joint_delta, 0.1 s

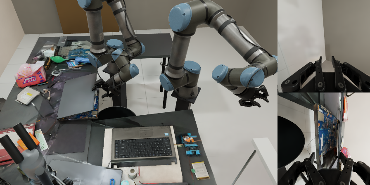R joints -19 -90 -146 -75 52 53, 335 -221 52, 45 -68 -59, 32 -49 81, 87. L joints -32 -95 -100 -220 -134 46, 192 685 286, -39 72 -57, -26 51 82, 38. Camera 1110 499 1056, -63 -34 -70, -47 88 0

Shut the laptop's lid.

R508471497512497518500 L500500500500500500499
